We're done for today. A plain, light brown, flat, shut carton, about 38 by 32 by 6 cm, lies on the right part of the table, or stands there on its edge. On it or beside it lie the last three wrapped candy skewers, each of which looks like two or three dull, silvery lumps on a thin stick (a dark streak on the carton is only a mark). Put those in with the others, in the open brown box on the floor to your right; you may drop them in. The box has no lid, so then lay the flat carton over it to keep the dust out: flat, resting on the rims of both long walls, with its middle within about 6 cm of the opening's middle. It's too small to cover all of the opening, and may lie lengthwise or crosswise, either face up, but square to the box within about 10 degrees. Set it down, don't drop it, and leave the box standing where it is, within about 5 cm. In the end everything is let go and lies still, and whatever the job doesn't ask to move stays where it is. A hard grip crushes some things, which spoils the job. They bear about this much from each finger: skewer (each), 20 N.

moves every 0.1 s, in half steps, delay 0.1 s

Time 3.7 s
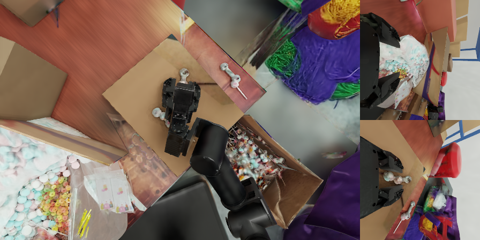C585 R518692293512564576599500485044e564668185 L378645159504556583600498497082e424655071

R500500500500500500494
R500500500500500500494
R500500500500500500494
R500500500500500500494
R500500500500500500494
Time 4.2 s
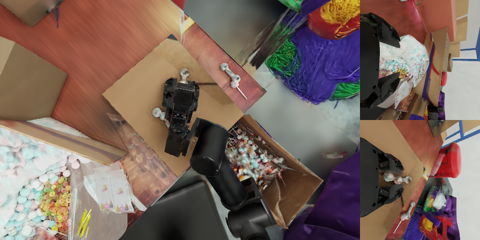C585 R518692293512564576599500485037e564668185 L378645159504556583600498497082e424655071

R500500500500500500495
R500478500500500500495
R500456500500500500507
R518426490
R534412475502498502500
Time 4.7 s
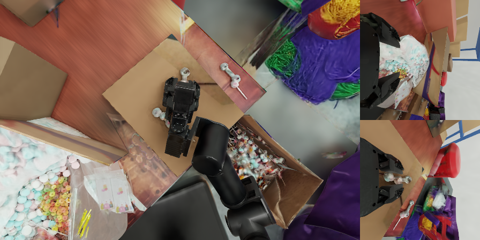C585 R518687291512565575599499485036e565667186 L378645159504556583600498497082e424655071

R570438451506494501500e563506471
R597472429508492499500e601510432
R613498415505492497500
R609500413504492499500
R613500413506494499500
